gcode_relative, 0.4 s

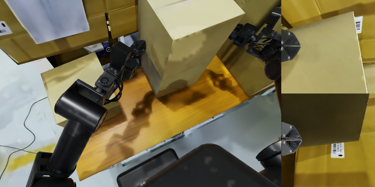R 522 -486 359, 90 41 -11, 40 -91 -12, 0. L 527 -153 380, 57 -78 -24, -82 -55 -16, 0. Camera 162 25 896, 34 -16 -93, -42 -91 0

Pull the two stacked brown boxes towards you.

T1 G91 G1 X-0.3 Y-1.6 Z-40.4 A2.3 B2.9 C-0.5 S0.0
T2 G91 G1 X-1.1 Y-0.3 Z-37.3 A7.8 B-3.0 C2.9 S0.0
